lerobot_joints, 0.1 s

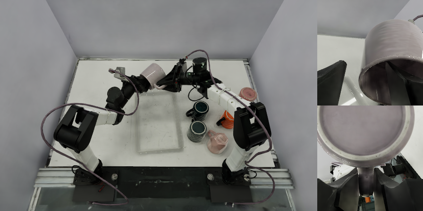R joints 21 100 73 5 -55 76, 352 6 269, 19 96 -21, -10 -20 -98, 15. L joints -22 98 40 70 11 -39, 418 74 235, 81 -55 20, -55 -60 58, 61. Camera -175 8 962, 51 1 -86, 0 -100 -1
{"right_j1.pos": 21.5, "right_j2.pos": 100.4, "right_j3.pos": 73.3, "right_j4.pos": 4.7, "right_j5.pos": -55.3, "right_j6.pos": 75.6, "right_grip.pos": 18, "left_j1.pos": -22.3, "left_j2.pos": 98.3, "left_j3.pos": 39.9, "left_j4.pos": 70.2, "left_j5.pos": 11.5, "left_j6.pos": -39.4, "left_grip.pos": 72}

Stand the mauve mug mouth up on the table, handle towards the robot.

{"right_j1.pos": 21.5, "right_j2.pos": 100.4, "right_j3.pos": 73.3, "right_j4.pos": 4.7, "right_j5.pos": -55.3, "right_j6.pos": 75.6, "right_grip.pos": 0, "left_j1.pos": -22.2, "left_j2.pos": 98.1, "left_j3.pos": 40.2, "left_j4.pos": 69.4, "left_j5.pos": 11.1, "left_j6.pos": -38.8, "left_grip.pos": 25}
